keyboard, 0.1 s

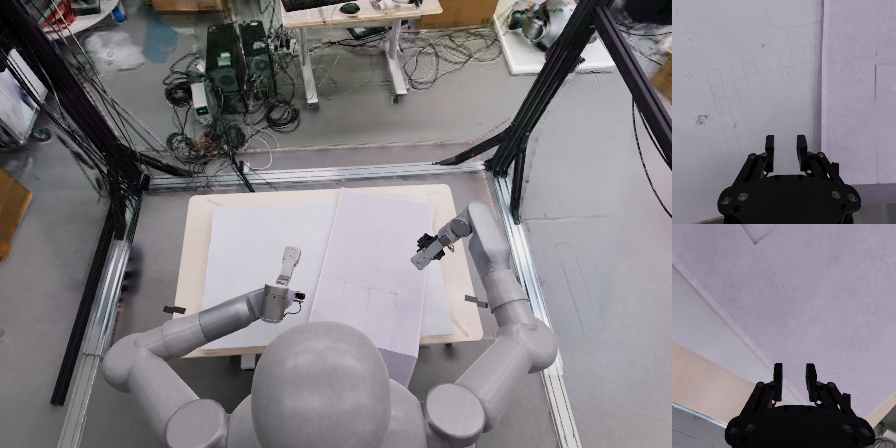R 281 1189 549, -29 96 6, -65 -24 72, 23. L -132 1176 410, 6 91 41, 98 2 -19, 23. Camera 1293, 0 88 48, 100 0 0

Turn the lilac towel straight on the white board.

R> d2 f1 w2 q4 l2 x1 L> d5 f1 s2 k1 x1
